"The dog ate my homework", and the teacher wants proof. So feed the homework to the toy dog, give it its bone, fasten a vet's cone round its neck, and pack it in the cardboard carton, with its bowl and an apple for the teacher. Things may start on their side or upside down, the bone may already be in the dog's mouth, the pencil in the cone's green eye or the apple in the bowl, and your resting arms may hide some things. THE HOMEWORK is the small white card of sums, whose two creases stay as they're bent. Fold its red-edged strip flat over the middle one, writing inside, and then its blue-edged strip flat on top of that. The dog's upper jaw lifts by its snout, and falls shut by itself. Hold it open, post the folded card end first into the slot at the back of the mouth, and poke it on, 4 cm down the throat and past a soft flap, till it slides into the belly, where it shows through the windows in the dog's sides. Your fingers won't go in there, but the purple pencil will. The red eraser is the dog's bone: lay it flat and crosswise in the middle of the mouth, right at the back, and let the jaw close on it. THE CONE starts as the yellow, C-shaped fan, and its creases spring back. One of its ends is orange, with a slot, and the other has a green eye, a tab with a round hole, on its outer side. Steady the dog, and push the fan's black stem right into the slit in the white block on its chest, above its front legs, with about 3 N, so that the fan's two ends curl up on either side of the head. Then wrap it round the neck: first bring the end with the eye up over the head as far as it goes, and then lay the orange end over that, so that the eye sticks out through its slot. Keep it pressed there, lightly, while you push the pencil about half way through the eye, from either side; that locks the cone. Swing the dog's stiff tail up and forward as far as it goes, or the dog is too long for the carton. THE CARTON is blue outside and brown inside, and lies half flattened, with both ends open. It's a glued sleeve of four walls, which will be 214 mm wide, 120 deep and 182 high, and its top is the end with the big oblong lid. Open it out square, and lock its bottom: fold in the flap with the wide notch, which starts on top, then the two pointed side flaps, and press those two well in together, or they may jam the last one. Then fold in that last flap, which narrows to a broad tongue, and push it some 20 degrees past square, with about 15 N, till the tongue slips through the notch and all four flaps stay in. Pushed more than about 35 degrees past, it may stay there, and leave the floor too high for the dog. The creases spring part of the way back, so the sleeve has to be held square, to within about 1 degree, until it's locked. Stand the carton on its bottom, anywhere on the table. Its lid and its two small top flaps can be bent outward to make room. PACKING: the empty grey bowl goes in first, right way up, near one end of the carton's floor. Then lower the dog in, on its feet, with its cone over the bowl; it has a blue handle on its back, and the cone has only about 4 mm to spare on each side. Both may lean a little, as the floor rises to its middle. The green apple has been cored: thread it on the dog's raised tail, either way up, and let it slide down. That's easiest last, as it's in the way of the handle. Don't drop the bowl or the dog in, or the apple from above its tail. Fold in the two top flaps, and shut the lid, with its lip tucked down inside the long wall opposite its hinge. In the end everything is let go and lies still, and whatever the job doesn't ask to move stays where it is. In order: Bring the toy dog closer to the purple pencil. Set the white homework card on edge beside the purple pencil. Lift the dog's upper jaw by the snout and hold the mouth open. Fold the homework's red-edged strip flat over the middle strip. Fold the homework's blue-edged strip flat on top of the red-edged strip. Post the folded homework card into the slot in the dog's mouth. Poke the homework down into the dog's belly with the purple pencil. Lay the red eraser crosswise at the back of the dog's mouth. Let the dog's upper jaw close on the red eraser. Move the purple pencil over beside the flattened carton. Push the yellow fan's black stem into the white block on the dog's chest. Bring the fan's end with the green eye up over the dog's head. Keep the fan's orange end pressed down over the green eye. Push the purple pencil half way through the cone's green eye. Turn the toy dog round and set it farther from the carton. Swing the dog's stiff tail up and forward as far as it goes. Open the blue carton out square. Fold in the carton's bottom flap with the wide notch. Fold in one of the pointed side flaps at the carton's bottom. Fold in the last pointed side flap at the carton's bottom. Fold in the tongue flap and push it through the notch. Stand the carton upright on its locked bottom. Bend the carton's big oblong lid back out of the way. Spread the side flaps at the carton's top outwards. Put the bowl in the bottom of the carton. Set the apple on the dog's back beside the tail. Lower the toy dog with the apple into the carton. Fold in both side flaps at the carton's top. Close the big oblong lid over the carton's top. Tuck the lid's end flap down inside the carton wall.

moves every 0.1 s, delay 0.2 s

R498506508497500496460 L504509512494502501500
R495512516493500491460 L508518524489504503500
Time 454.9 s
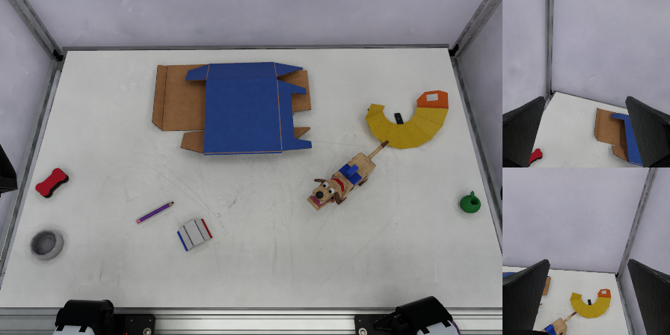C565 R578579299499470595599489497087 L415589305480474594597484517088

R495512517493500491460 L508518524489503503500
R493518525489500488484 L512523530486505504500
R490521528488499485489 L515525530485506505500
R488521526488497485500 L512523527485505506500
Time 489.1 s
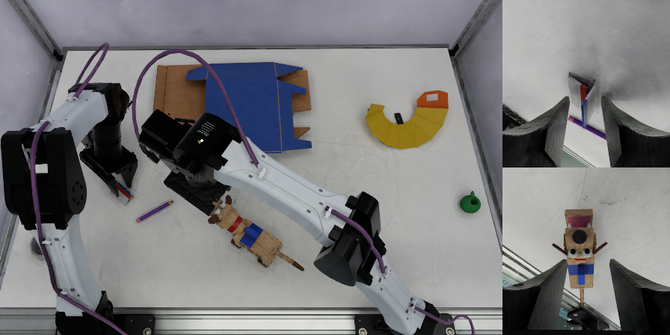C565 R481681319487598517556494583047 L418715338477593470560538571035

R485492498499501510500 L495500498497500503500
R485491498498501510500 L496500498498500502500
R485491498498501510500 L496500498
R485490498499502510500 L496500498
R484490498499501510500 L496500498
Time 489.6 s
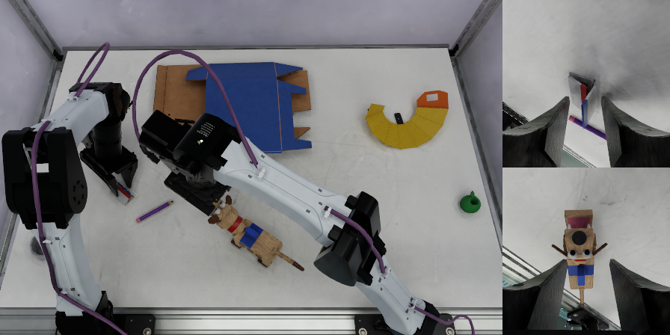C565 R481681319487598516556494583047 L418715338476592470560539570035

R484490498499501510500 L496500498
R485489498499502510500 L496500498
R485489498499502510500 L497500498
R485490498499502510500 L497500499
R485490498499501510500 L498500499
R484490498499501510500
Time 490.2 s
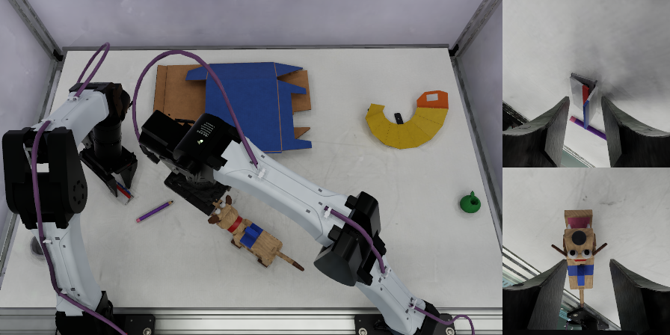C565 R481681319487598517556493583047 L417715338475592469560540570035

R484490498498502510500
R484490498498502510500
R484489498499502510500
R485489498499501510500
R485488498499501511500
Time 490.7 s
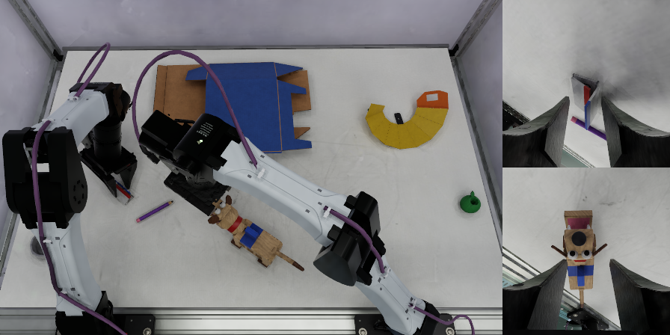C565 R481682319487598517556493583047 L417715337475592469560540569035

R485488498499501511500
R484495499499502510500 L501503502500499500495
R484500500499502511500 L502505503500499500495
R484501500499502511500 L503505504500499500490
R483500501499502511500 L504505505500500500490
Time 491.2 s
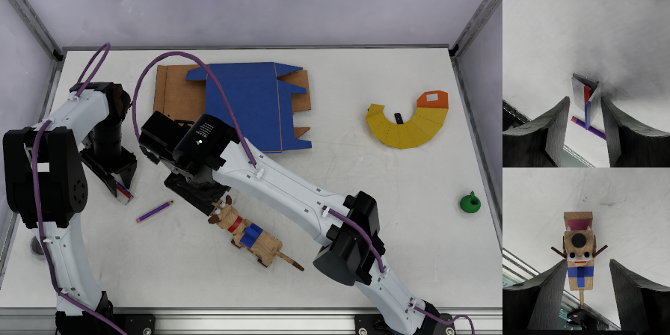C565 R481683319488598516556493583047 L417715337475591468560541569033

R481492501500502513500 L505506505501500500490
R483494500499502512500 L506505506501500500490
R484493499499502511500 L505505505501500500493
R484491499499501511500 L505504505
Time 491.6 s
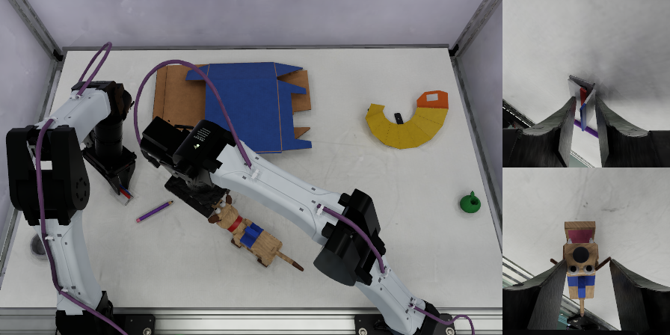C565 R480688319488598516556493583047 L417716338474591467559542569020

R484493498499501511500 L504503504
R483496499499501511500 L504503504
R483496499499501511500 L504503504
R484496498498502510500 L504503504
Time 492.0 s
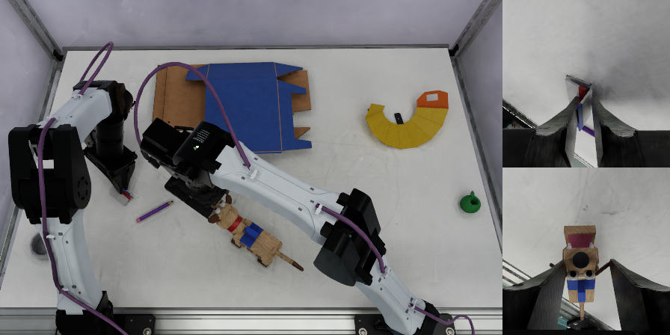C565 R480689320487598517556493583048 L417716338474591466559542569014

R485496498498502510500 L504503504
R486495497498502510500 L504503504
R486495497498501509500 L504503504
R486495496497501509500 L504503504
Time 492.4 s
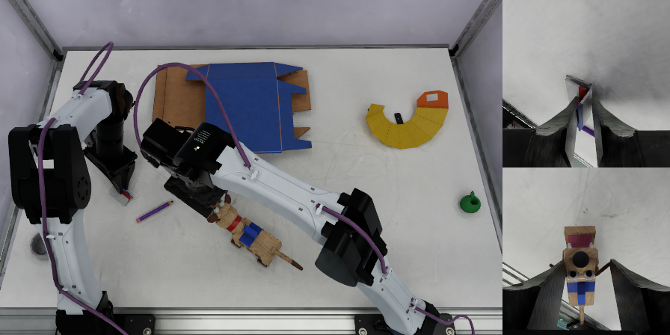C565 R479689320486597517556493583048 L417716338474591466559542569014

R487494496497501509500 L504503504
R487494497497502509500 L504503504
R487495496497502509500 L504503504
R486494496497501509500 L504503504
R487495496497501509500 L504503504
R487494496497501509500 L504503504
R487495496497501509500 L504503504
R487495496497501509494 L504503504
R487494496497501509494 L504503504
R487494496497501509494 L504503504
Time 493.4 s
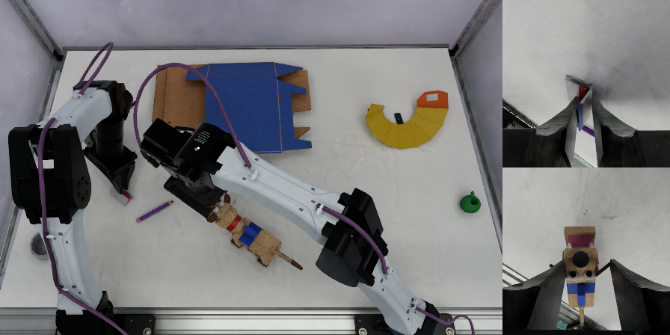C565 R479689320486597518556493583048 L417716338474590466559542569014

R487494496497502509504 L504503504
R487495495497502509500 L504503504
R487494495497502509504 L504503504
R486493496497502509504 L504503504
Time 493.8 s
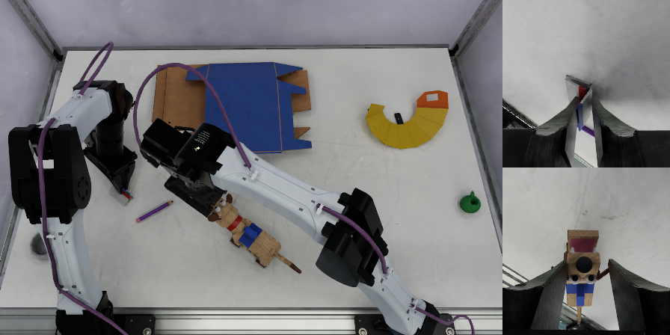C565 R479689320486597518556493583043 L417716338474590466559542569014

R487492496497502509500 L505503504
R487492496497502509504 L504503504
R487492496497502509504 L504503504
R487492496497501509500 L504503504
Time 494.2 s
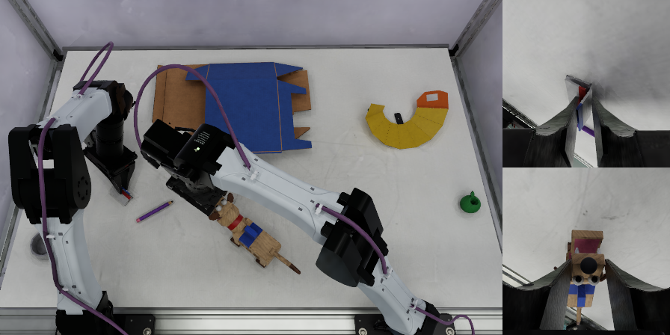C565 R479690320486597518556493583036 L417716338474590466559543569014

R487492496497501509504 L504503504
R487492496498502509500 L504503504
R487492497498502509500 L504503504
R487492497498502509500 L504503504
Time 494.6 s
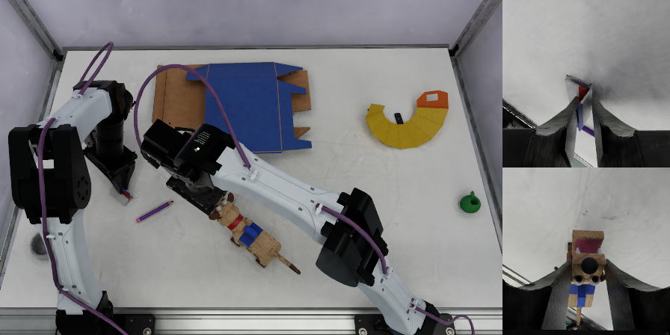C565 R479690320486597518556493583034 L417716338474590466559543569014

R487492497498502509500 L504503504
R487492497498502509500 L504503504
R487492497498502509500 L504503504
R488492497498501508500 L504503504
R490492498499501507500 L504503504
R493492499500500505504 L504503504
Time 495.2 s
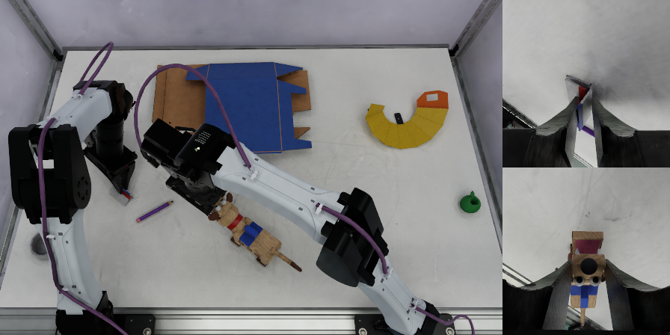C565 R478690320484597517556495582033 L417716338474590466559543569014

R494492500500500504500 L504503504
R495492500501500504500 L504503504
R495491500501500504500 L504503504
R495492500501500504500 L504503504
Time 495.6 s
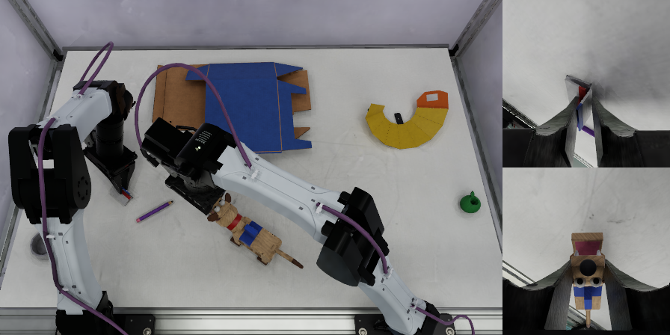C565 R477690320482597515557497582032 L417716338474590466559543569014

R495492501501500504500 L504503504
R495492500501500504500 L504503504
R495492500501500504500 L504503504
R495492500501500504500 L504503504
R495492501501500503500 L504503504
R496490500503500507500 L503501502506500496530
R496489500506500512500 L502498499510499493530
R497487499511500517500 L503497498516499487523
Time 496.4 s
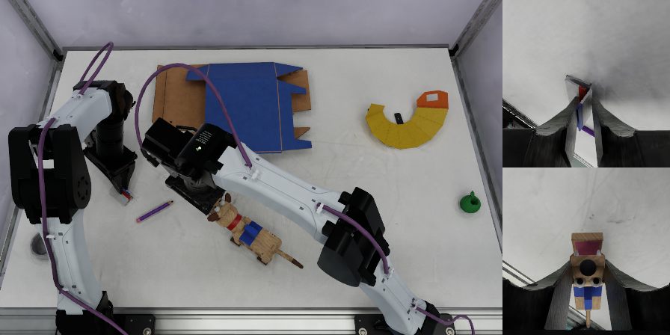C565 R477690320482597516557497582032 L417716338474590466559543569018

R497485499513500520500 L507499503523498481500
R497485499515500522500 L508499506526500478500
R497486499515500522500 L508498510527501478500
R496486500516500522500 L509496513529503478500
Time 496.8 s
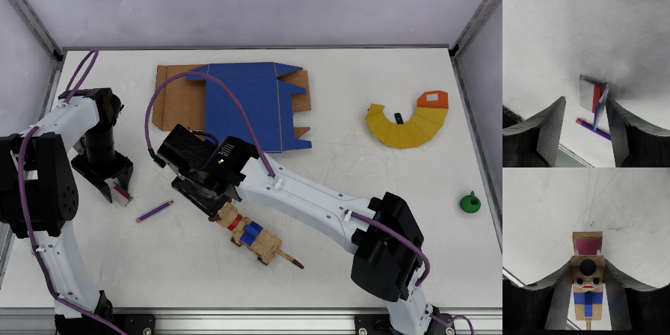C565 R478688319467591524558499582032 L415715334481594473558533574044

R496487499516500522500 L509494516530504478500
R496488499516500521504 L510492516530505479500
R497489498516500521500 L509490517531506479500
R498491497516500520500 L509489518531506480500
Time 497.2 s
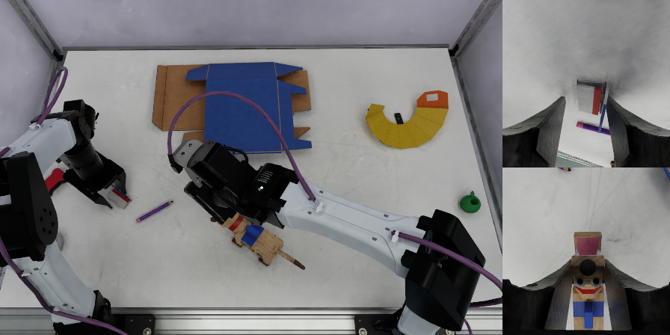C565 R480686319449577537558500582032 L415717332498600491559508581044

R498492497516500520500 L509487519530506482500
R499493496516500520500 L509491519527506485500
R499494496516500520500 L509494519524507487500
R499495497515500518500 L510497519522507490500
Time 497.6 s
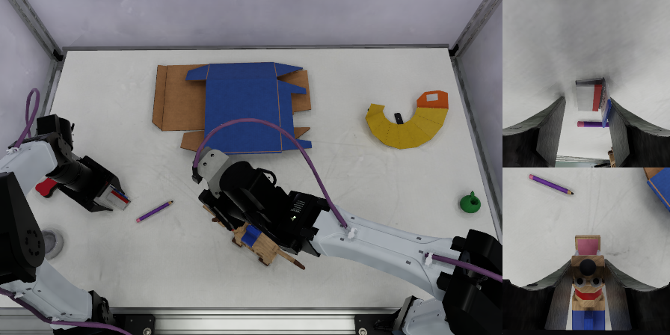C565 R481684318434558547558500581032 L415716331513599510557484581044

R498495497513500516500 L510499519520507491500
R497497498510500512500 L510500519518507494500
R497498498509500510500 L508501518515506496500
R500500500500500500500 L500500500500500500500
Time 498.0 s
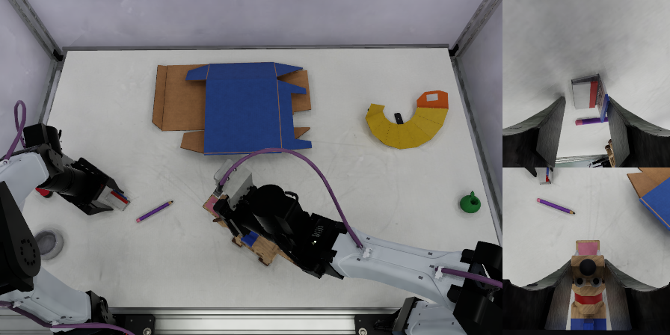C565 R483683317425538554559500581032 L415715332521596520554472579044

R500500500500500500500 L500500500
hold
hold
hold
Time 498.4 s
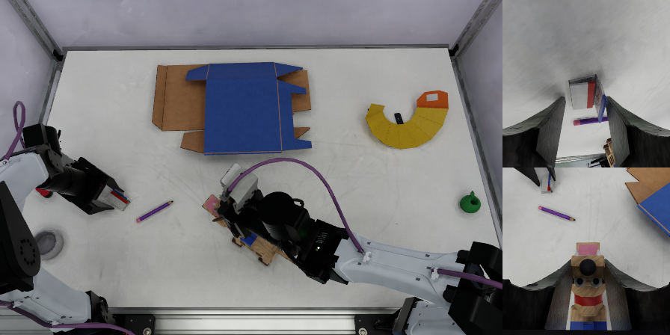C565 R483683317423532556559500581032 L415715332521596520553471579044

hold
L500500500504502500500
L499499500507502499500
L499499500509502499500
L499499501511502499500
L499500501511502500500
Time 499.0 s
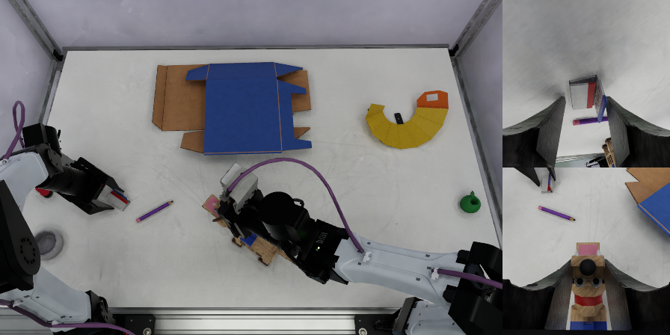C565 R483683317423532556559500581032 L415715332522595521552470580044

L499500501510503501500
L499500501510503501500
L499500502510504501500
L499501502508504501500
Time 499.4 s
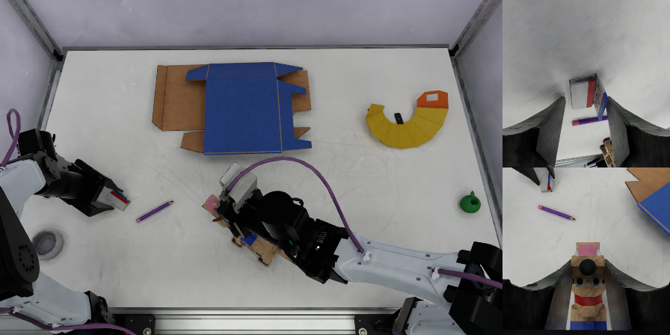C565 R483683317424533555559500581032 L415715332523594527550465579044

L499501502507504502500
L500501502506505502500
L500501502506505502500
L499501502506505502500
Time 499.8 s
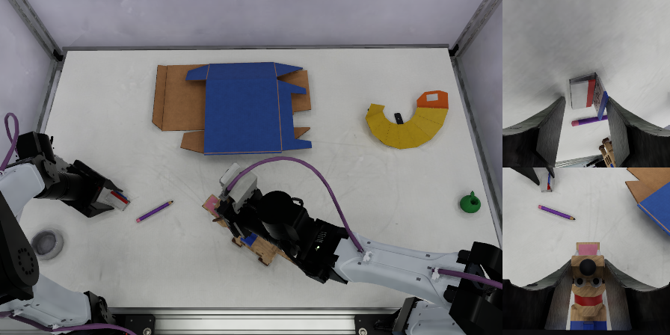C565 R483683317424533555559500581032 L415715332524593529549463579044

L499501502506505502500
L500501502506505502500
L500501502506504502500
L498503500506505502495
L497505498506505502495
L497505498506505502490
L496505497506505502490
L495506495506505503490
L496506497506505503490
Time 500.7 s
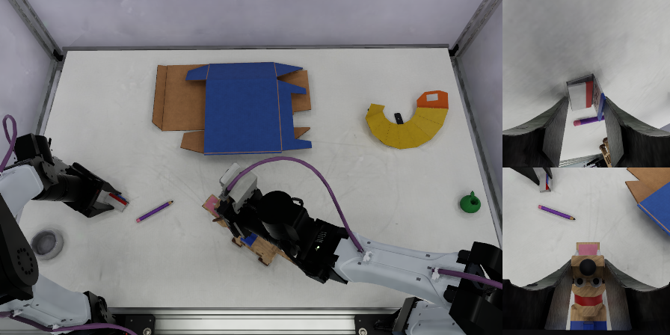C565 R483683317424533555559500581032 L414715331525592529549462579035

L497505498506505504490
L497505499505506504490
L498503500500506508492
L499502502494505512500
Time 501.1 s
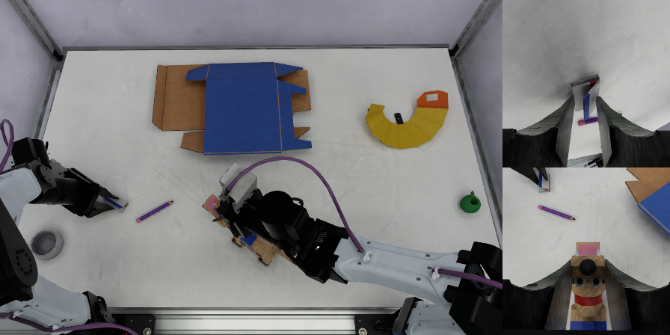C565 R483683317424533555559500581032 L413716330525592530549462578020

L499501502489505515500
L498502502484504517500
L498502501488502513500
L497503500493501509500
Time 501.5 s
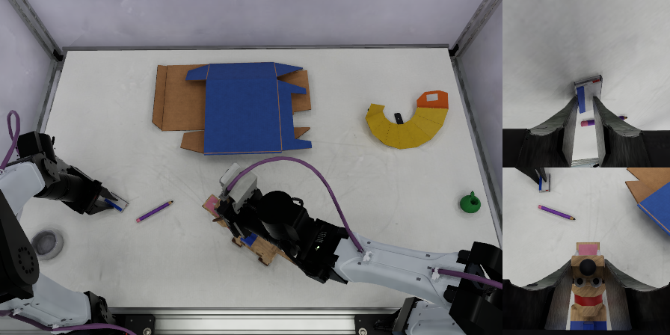C565 R483683317424533555559500581032 L413716330519596522554471579017

L497503500498500505500
L497503500500500504500
L498503500500501503500
L498503500500501503500
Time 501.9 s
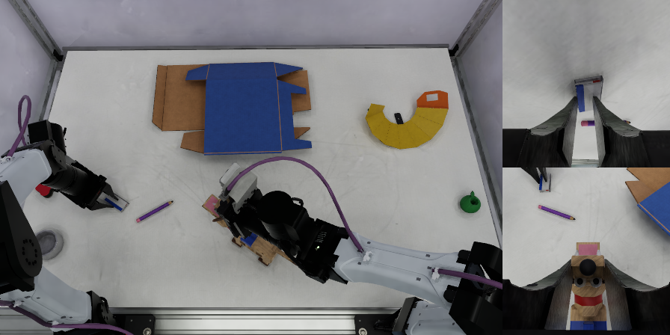C565 R483683317424533555559500581032 L414716330513598514556481581017

L498503500500501503500
L498503500500501503500
L498491500500502503525
L498480500500502503525
L499476502500502502519
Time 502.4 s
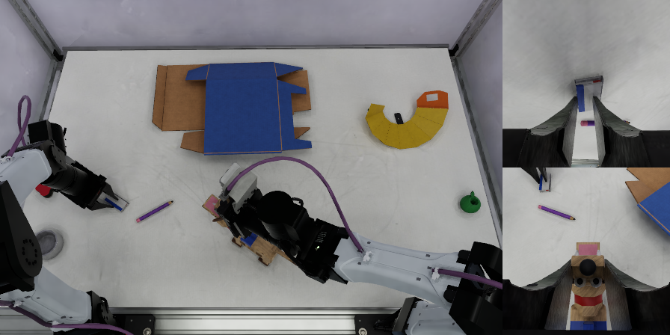C565 R483683317424533555559500581032 L413716330513598513556482581020

L501473508501503499500
L501474511497503496500
L502478511493503493500
L502482510488504490500
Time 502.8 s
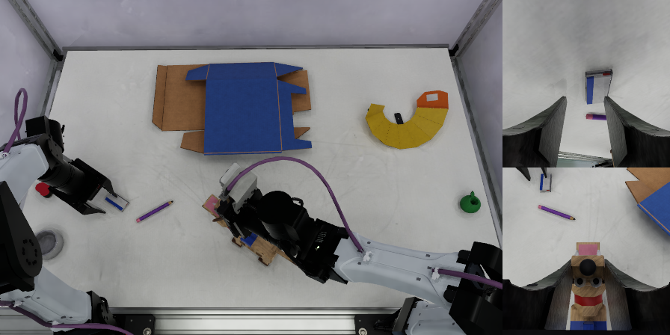C565 R483683317424533555559500581032 L412712329510599508556488582041

L502484506484504488500
L503483502485504488500
L504482501487504488500
L507484497491503489500
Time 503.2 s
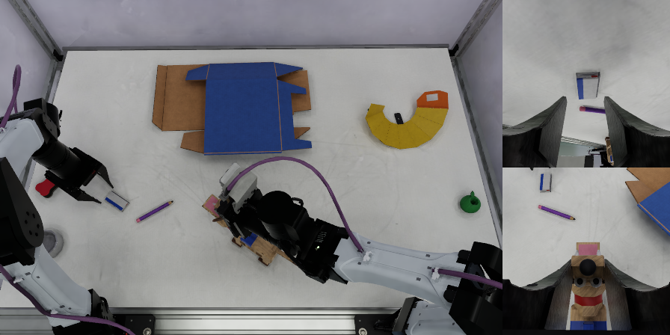C565 R483683317424533555559500581032 L409710334514599494556497583041

L508487498494503490500
L508492498498502492500
L508495500501502493500
L507497503503502494500
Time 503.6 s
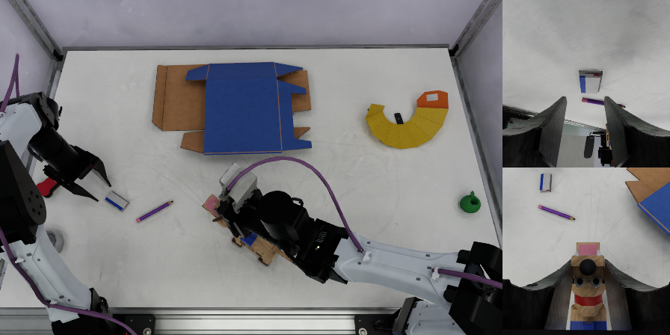C565 R483683317424533555559500581032 L409710334520596481557504582041

L507498504504502494500
L507500504504502494500
L506499505505502495500
L506497505505502495500
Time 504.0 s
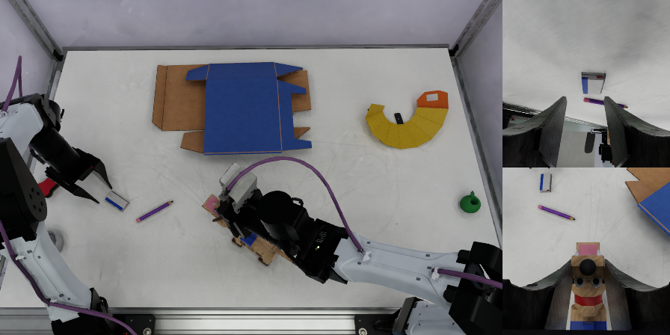C565 R483683317424533555559500581032 L409711333521595478557506582041

L506496505506501495500
L506495505505501495500
L506495505505501495500
L506495505505501495500
L506495505505501495500
L506495505505501495500
L506495505505501495500
L506495505505502495500
L505496504505501496500
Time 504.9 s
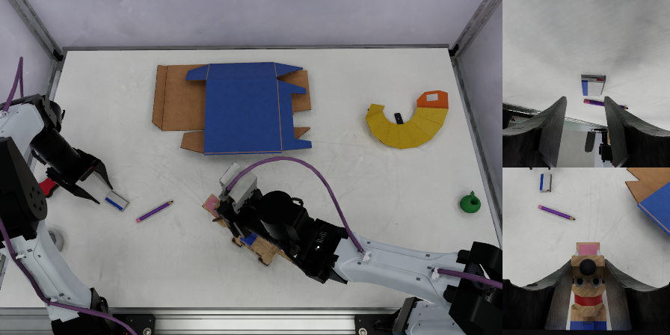C565 R483683317424533555559500581032 L409712333522595479557505582041

L504496503504501497500
L503496503504501498500
L503496502503501498500
L502496501503501499500
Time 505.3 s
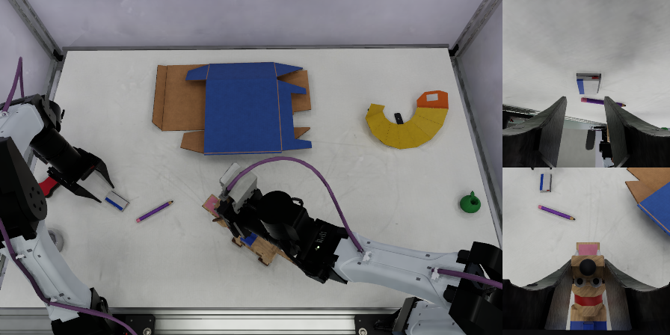C565 R483683317424533555559500581032 L410711334524595480558503582041

L502496501503501499500
L502496501
L502496501
L502496501
L502496501
L502496501
L502496501
L502496501
